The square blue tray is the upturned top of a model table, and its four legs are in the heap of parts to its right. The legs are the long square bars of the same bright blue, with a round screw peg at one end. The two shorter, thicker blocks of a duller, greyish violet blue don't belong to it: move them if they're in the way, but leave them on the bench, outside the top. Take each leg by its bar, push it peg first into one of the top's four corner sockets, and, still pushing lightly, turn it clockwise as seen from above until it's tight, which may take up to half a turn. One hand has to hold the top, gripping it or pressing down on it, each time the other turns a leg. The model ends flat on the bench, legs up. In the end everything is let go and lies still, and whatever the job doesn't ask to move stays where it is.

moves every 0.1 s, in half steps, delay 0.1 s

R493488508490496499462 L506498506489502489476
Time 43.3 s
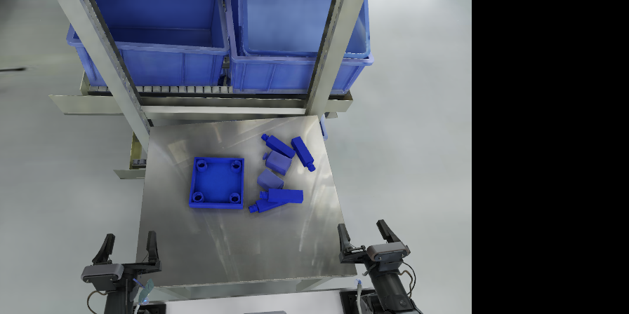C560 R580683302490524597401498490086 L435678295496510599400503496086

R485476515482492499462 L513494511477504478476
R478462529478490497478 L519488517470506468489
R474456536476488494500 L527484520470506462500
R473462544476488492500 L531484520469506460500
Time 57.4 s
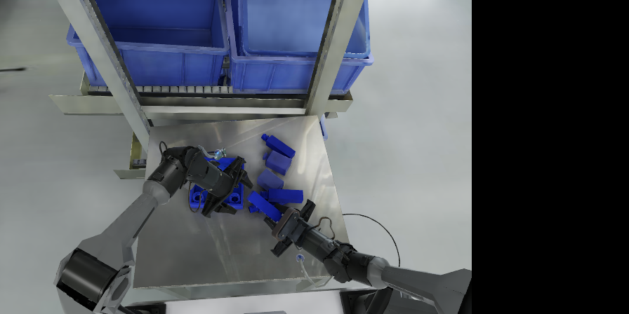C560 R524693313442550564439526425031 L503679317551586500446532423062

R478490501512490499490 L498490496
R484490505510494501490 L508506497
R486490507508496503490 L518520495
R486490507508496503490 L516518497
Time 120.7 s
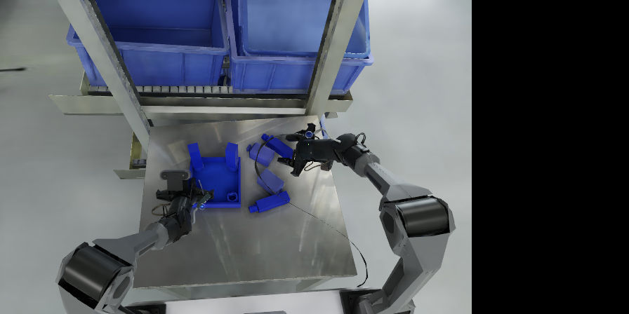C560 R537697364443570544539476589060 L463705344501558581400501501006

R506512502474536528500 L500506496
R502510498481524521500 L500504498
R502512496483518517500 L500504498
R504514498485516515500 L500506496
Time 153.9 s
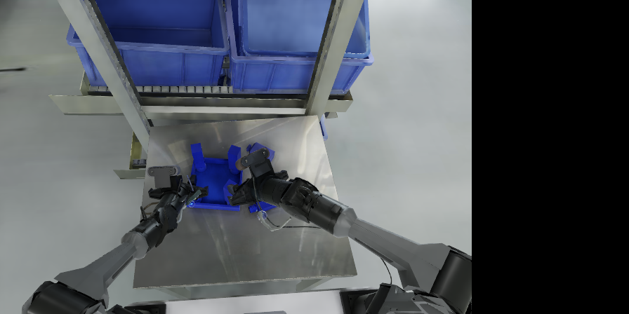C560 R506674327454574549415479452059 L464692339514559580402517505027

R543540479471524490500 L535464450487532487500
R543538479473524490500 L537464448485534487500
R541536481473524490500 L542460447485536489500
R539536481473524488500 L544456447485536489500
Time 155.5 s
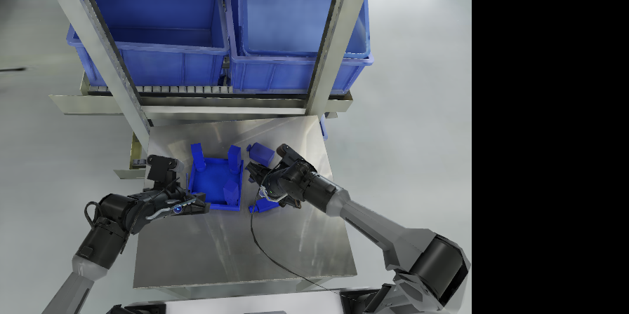C560 R519686328477592531425463555059 L476662313539580547409525533027

R524552465465522478500 L508498464484516523500
R524550464465524478500 L506512476487512517500
R523550461465524478500 L503520484487510513500
R523550459463524478500 L503522488489510511500
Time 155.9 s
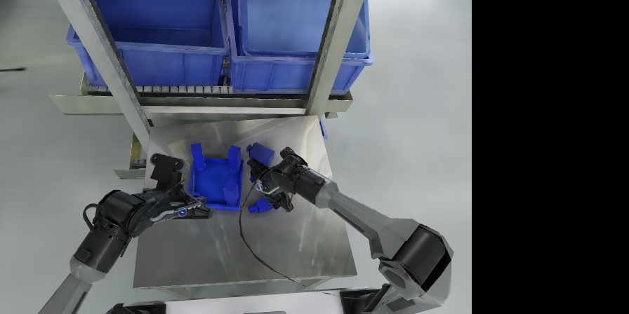C560 R519690328482596523441471575059 L476658310534583544408519535027

R521548457465522476500 L505520488489512509500
R521544457467516476500 L505520488489512509500
R521540455471510476500 L505516490491510507500
R521536453471504476500 L505510492496506504500
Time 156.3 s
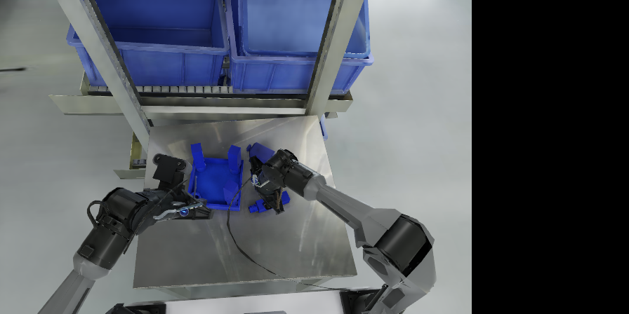C560 R518695328487598515460481590059 L476660309532586540409517537027

R521534453473502476500 L502504494
R521532451473502476500
R521530449473500476500
R523524449475492476500
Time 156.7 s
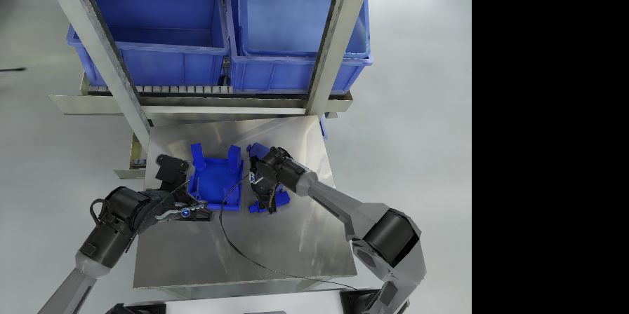C560 R516698328489599511473487595059 L477660308532586539409516539027

R525518448479484477500
R527514450481480477500
R529514450483478479500
R529514450483478479500
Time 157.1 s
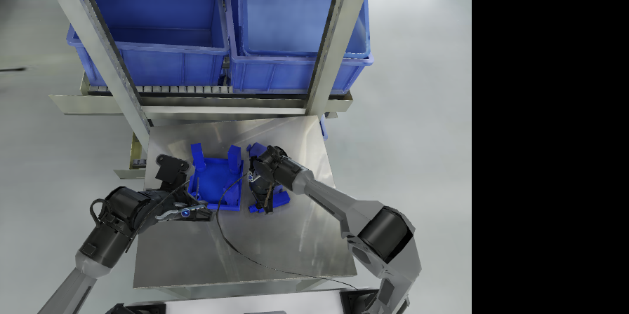C560 R515699328490599509477489597059 L477660308532586539409516539027

R529514450483478479500
R529514454483480479500
R528512464487484483500
R524508475491490487500
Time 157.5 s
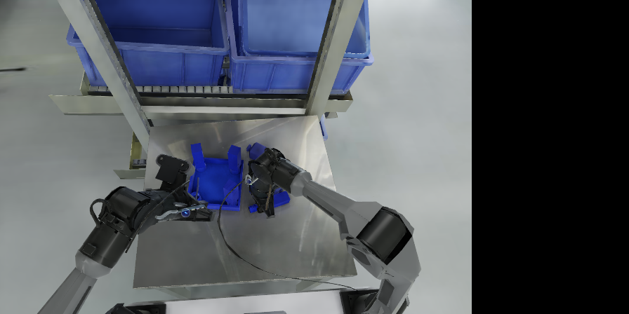C560 R516700324494600505471494595059 L477660308532586539409516539027

R517504485493496491500
R510500493496498496500
R504500496
hold
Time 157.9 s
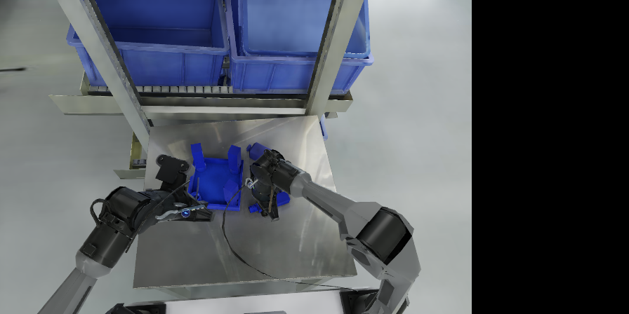C560 R519700322499600501467499594059 L477661308532586539409516539027

hold
R500512500
R500524500
R500530502
R496532506
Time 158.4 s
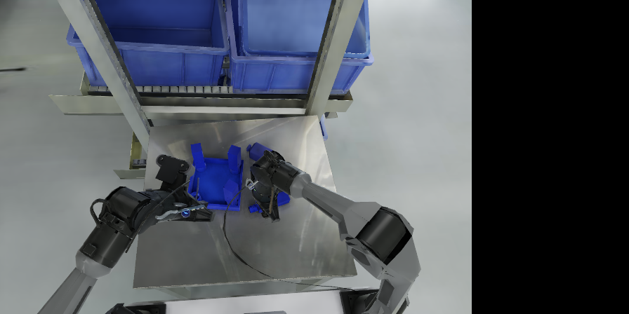C560 R519702321499600500467500594059 L477661308532587539409516539027

R496528506
R496520506
R496518506
R496518506
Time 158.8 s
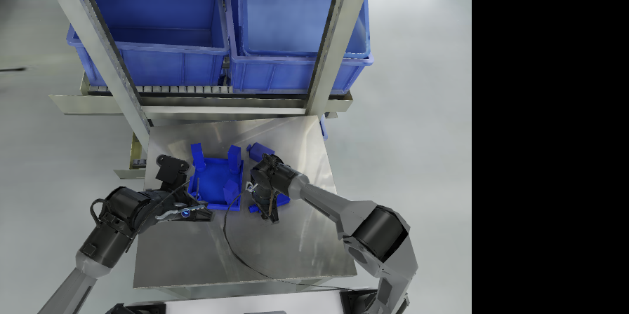C560 R519706321499600500467500594059 L477661308532587539409516539027

R496522506
R496522504
R496518504
R496512504
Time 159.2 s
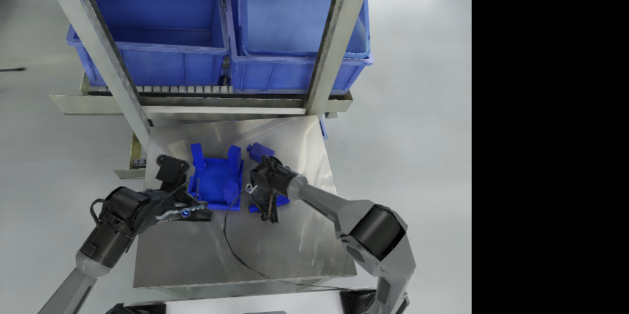C560 R519708321499600500467500594059 L477661308532587539409516539027

R496506506
R496504504
R496504504
R498504504
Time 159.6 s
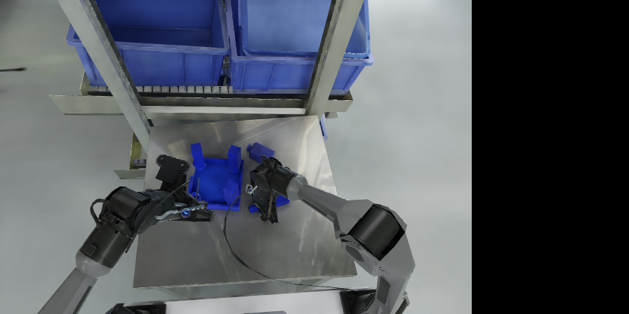C560 R519709322499600501467499594059 L477661308532587539409517539027

R498504502
hold
hold
hold
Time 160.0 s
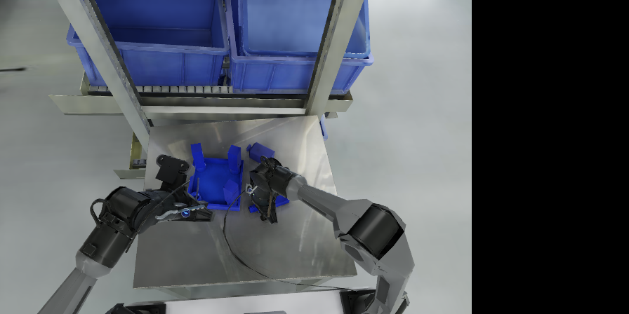C560 R519709322499600501467499594059 L477661308532587539409517539027

hold
R500500500500502500460 L506520506494502506536
R500498500500502500460 L511540513487502509536
R500498500500502500460 L509538513488502507520
R500500500500500500471 L507526509492500505500
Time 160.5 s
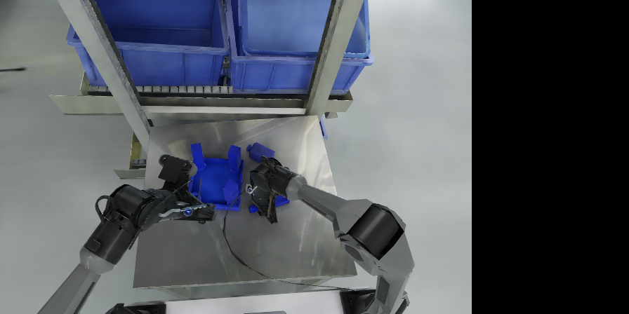C560 R519709322499600501468499595030 L477663309531588536409516538061

R500500500500500500471 L504512504
R500498500500500500471 L502506504
R500474500 L502506504
R502450500 L502506504
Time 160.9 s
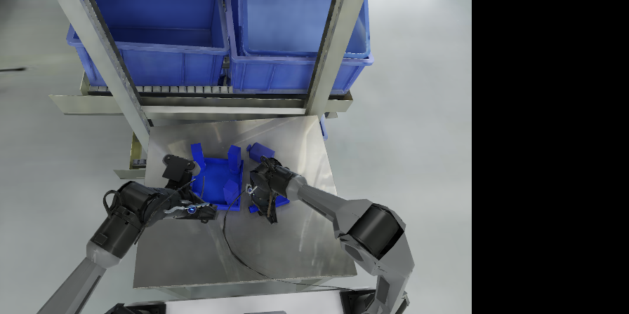C560 R519709322499600501468499595030 L478665309530589534409516538062

R504434494506494504490 L502504504
R507426490511490509490
R511434481519480513490
R518448469523472516490
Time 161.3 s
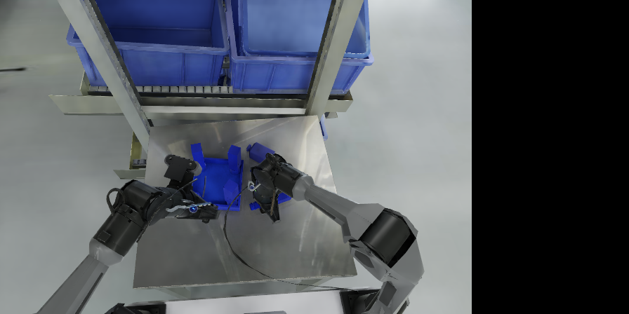C560 R520701321496600504466495594030 L478666309529590533409516538062

R518458469529466518490
R512464473533464520490
R508468476535462518490
R503470478535462518490
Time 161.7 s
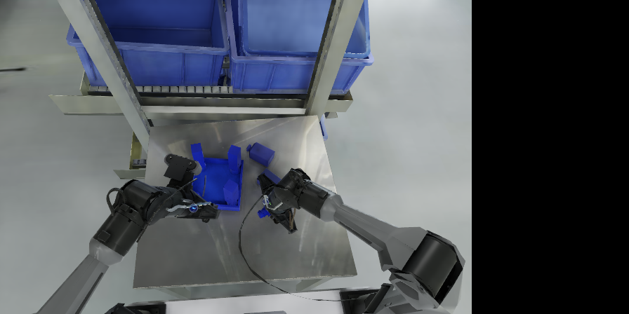C560 R524695314486598516452480585030 L478666310529590533409516538062

R499474480537462518490
R495476482537462518490
R491478483539462519490
R487478485539462519490
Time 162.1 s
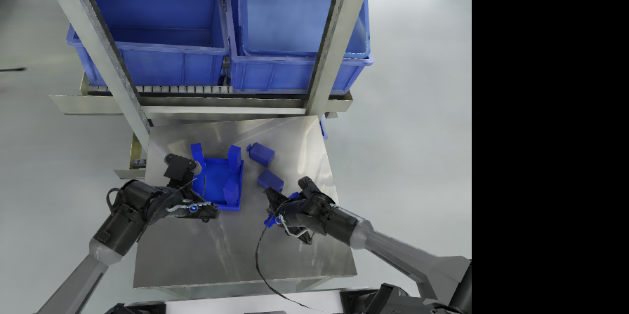C560 R527692308474593528439462569030 L478665310529590533409516538062

R483480487541462519490
R479480489541462517490
R475480490541462517490
R473480490541462517490
